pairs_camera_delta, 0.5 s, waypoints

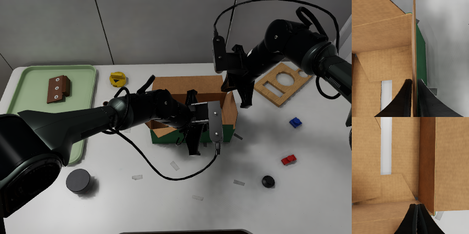R 133 -76 675, -34 34 88, -4 -94 35, 0. L 85 28 679, 59 23 78, 1 96 -29, 3. Camera 698, 0 -53 -85

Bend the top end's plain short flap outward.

R: position x=+21 y=+18 z=+20 rotation rx=-0.8 ry=+1.4 rz=-2.6 grip=+1 | L: position x=+0 y=+2 z=+1 rotation rx=-0.2 ry=+0.0 rz=+0.1 grip=-3
